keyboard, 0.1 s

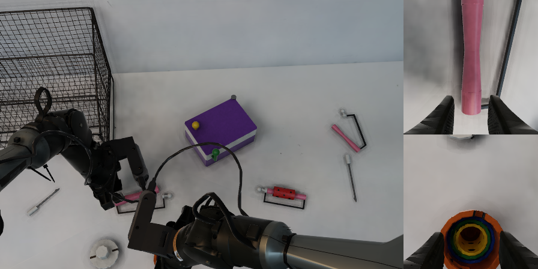R -62 693 149, -34 94 9, 22 -1 98, 39. L -174 739 285, 21 97 -12, 32 -18 -93, 23. Camera 783, 0 87 49, 100 0 0

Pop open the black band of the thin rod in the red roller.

R> d4 r5 w5 x1 L> x1
